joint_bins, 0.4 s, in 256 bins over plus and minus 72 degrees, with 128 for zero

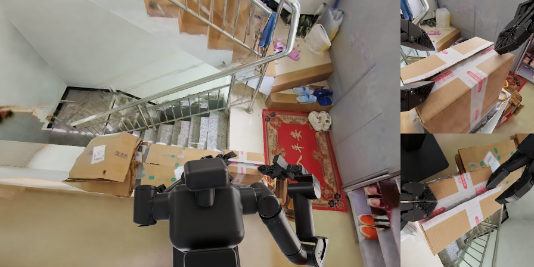R joints 51 -27 -48 -138 -5 23 78, 223 -343 273, 35 55 -76, 84 -54 1, 0. L joints -11 13 -59 -126 -78 10 -70, 297 -184 283, 38 -63 -67, -42 53 -74, 57. Camera -124 17 1450, 46 -2 -89, -6 -100 -1

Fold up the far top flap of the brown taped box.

128 128 128 128 128 128 128 0 121 128 125 126 131 134 124 139
